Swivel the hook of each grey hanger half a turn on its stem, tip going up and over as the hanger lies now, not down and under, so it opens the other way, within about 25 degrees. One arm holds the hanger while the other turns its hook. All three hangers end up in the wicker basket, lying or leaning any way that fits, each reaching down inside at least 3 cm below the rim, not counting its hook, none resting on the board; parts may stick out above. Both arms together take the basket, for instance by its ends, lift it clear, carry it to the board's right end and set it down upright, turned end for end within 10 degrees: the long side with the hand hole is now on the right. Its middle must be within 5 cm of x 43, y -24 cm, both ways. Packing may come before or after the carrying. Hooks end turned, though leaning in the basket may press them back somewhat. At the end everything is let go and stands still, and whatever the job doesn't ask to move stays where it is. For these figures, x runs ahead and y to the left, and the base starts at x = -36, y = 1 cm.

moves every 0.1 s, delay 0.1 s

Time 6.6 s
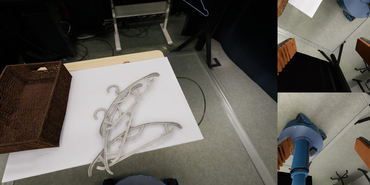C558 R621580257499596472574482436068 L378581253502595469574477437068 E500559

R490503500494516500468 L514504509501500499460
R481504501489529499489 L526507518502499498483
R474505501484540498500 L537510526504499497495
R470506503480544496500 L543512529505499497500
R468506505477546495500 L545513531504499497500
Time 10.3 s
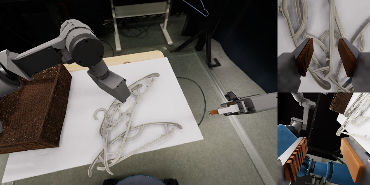C558 R560602298402500479493595530037 L480619319522598497577481438028 E500559

L505535482494501504500
L504530489497500503500
L503524493
L503519496
L502511499
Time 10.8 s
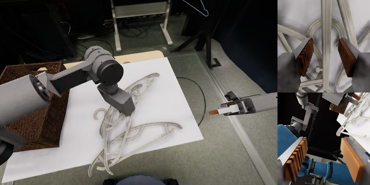C558 R560602298402500479493595530037 L481636311514598488577481440028 E500559

L501505499
L500502500
hold
hold
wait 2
L500500500500500500472
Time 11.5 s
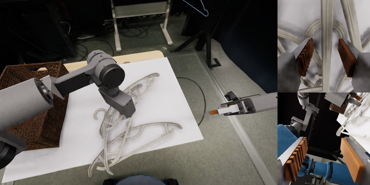C558 R560602298402500479493595530037 L482639310514598488578481440028 E500559

L500500500500500500472
L501500500500500500491
L500500500500500500491
L500500500500500500491
hold
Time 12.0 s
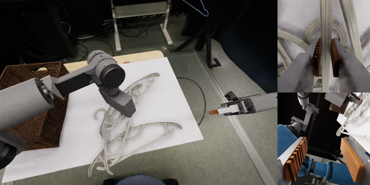C558 R560602298402500479493595530037 L482639310514598488578481440010 E500559

hold
L500496500
L500491500
L500476500
L500464500
L495462499501507501491
L491463498502513501491
